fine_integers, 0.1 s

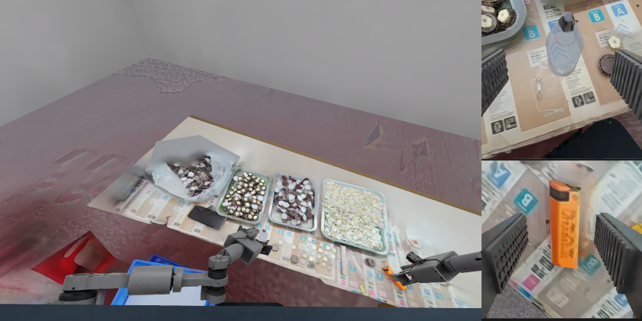R 276 -572 59, 16 7 -98, 46 -89 1, 49. L 392 -71 87, 52 -38 -77, -58 -82 1, 69. Base. Camera 59 -2 870, 68 0 -73, 1 -100 1
27603,-57218,5855,-30071,-7339,-2649,4858,39207,-7140,8678,26396,-8293,9520,6897,0,0,0

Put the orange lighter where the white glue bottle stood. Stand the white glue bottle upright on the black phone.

27732,-57547,4184,-30052,-7311,-2624,4976,40925,-7862,6652,26431,-8413,9604,6502,-2,1,-3
